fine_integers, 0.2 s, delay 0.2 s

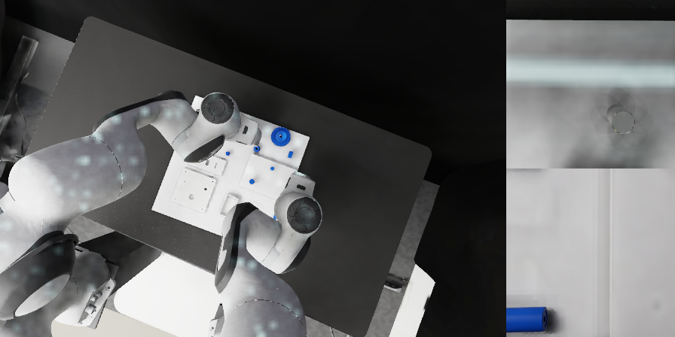R 413 -243 65, -3 1 -100, 100 0 -3, 60. L 565 -7 24, -1 0 -100, 1 -100 0, 8. Camera 448 -132 910, 4 2 -100, 35 -94 0
41344,-24280,6496,-22011,-22011,203,5997,56462,-651,2353,31373,82,-130,761

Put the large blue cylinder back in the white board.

36534,-18308,6575,-22259,-22140,53,1874,56172,-759,1856,31400,76,-33,0
